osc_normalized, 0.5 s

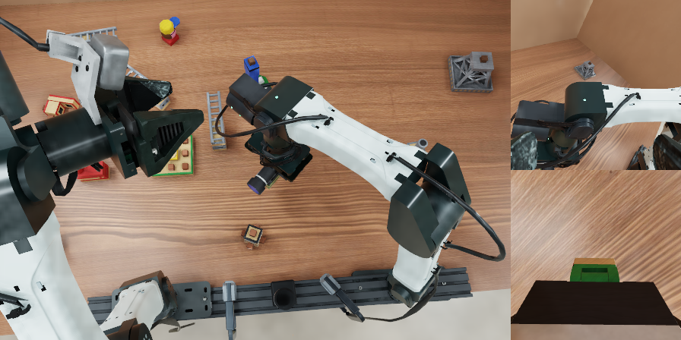R 260 -6 107, -2 -1 -100, -69 -72 2, 72. L 210 128 479, 44 -85 -29, -74 -53 42, 63. Camera -4 50 883, 31 -1 -95, -7 -100 -1

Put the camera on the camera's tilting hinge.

[0.053, 0.057, -0.190, 0.001, 0.002, 0.002, -0.19, 0.000, 0.000, 0.000, 0.000, 0.000, 0.000, -0.34]
